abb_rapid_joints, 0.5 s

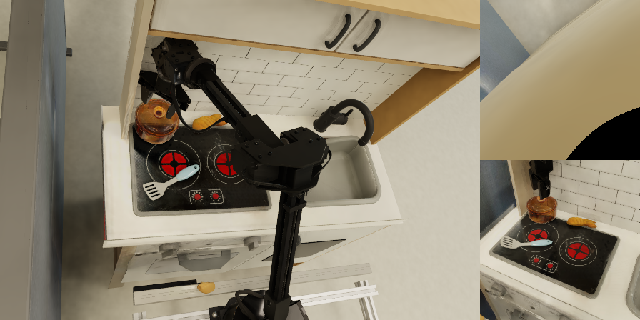R joints 17 34 -14 -1 69 51, 401 121 153, 1 -1 -100, -56 -83 0, 44. Camera -3 249 765, 40 -37 -84, -15 -93 34
MoveAbsJ [16.9,34.3,-14.0,-1.1,69.0,51.0], vmax, fine, tool0;
g_MoveTo 44.3;

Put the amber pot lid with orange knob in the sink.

MoveAbsJ [16.8,36.2,-10.9,-0.8,64.3,51.4], vmax, fine, tool0;
g_MoveTo 39.3;
